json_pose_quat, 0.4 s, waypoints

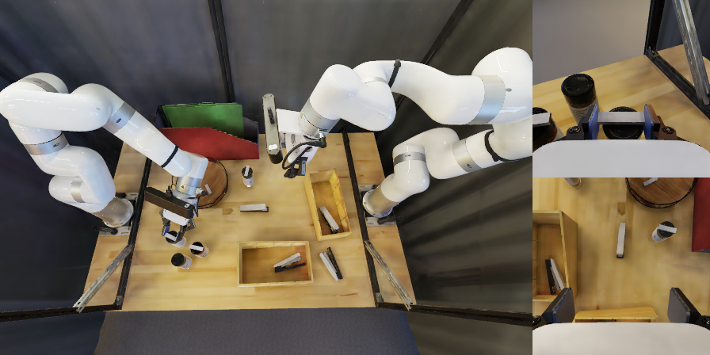R 10 -130 389, -3 28 -96, 100 4 -2, 89. L -128 273 120, -78 37 -50, 43 90 0, 49. Camera -328 -60 1002, 43 -1 -90, -4 -100 0
{"right": {"position": [0.010, -0.130, 0.389], "rotation": [0.112, -0.688, -0.711, -0.091], "gripper": 0.089}, "left": {"position": [-0.128, 0.273, 0.120], "rotation": [0.489, -0.192, -0.844, -0.110], "gripper": 0.049}}

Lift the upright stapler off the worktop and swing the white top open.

{"left": {"position": [-0.129, 0.274, 0.119], "rotation": [0.490, -0.191, -0.843, -0.110], "gripper": 0.062}}
